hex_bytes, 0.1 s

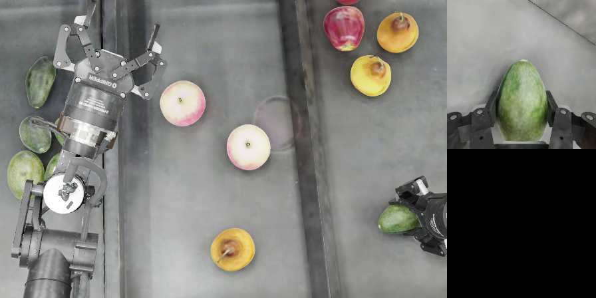R 322 1248 243, -35 92 18, -42 -33 85, 57. L -134 879 457, 32 -24 92, -93 -27 25, 87. Camera 1274, 0 96 28, 100 0 0

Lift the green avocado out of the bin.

7F47F67FD800800800CF5800800800800800800000
